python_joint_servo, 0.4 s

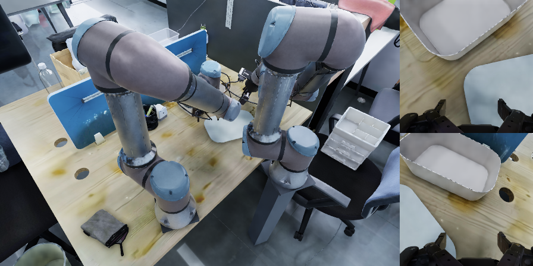R joints 60 -93 147 -164 -69 105, 443 -236 75, 44 15 -89, 70 -67 23, 88. L joints 33 -89 134 -142 -84 -223, 353 -20 65, 13 -3 -99, -24 -97 0, 87. Camera -408 281 862, 64 -22 -74, -33 -94 -1
right.servo_j([1.041, -1.617, 2.573, -2.855, -1.202, 1.827])
right.gripper.move(0.088)
left.servo_j([0.569, -1.546, 2.346, -2.472, -1.475, -3.886])
left.gripper.move(0.087)

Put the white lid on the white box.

right.servo_j([1.054, -1.777, 2.536, -2.373, -1.406, 2.465])
left.servo_j([0.628, -1.512, 2.343, -2.536, -1.664, -4.035])
left.gripper.move(0.088)
